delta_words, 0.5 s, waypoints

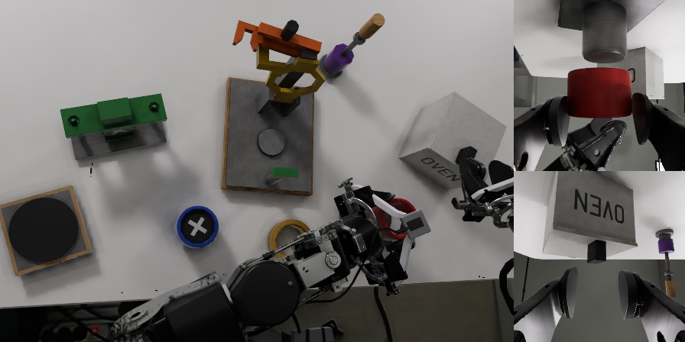R 494 567 130, 1 58 82, -100 1 0, 44. L 369 605 49, 82 46 34, -38 0 92, 62. Camera 707, 24 95 18, 97 -25 0

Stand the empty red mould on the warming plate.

R right 0 open 1 L up 8 away 6 tipaway 1 tipright 1 close 17
